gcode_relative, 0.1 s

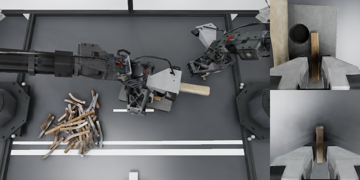R 148 -265 13, 0 -1 -100, 28 -96 1, 9. L 30 -56 108, -6 -34 -94, -98 20 -1, 9. Camera -131 -13 704, 29 1 -96, 0 -100 -1

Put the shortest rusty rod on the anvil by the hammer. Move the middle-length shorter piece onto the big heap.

T1 G91 G1 X0.0 Y1.9 Z11.7 A0.1 B-0.1 C0.0 S0.0
T2 G91 G1 X-1.8 Y4.9 Z8.8 A0.2 B0.0 C0.1 S0.0
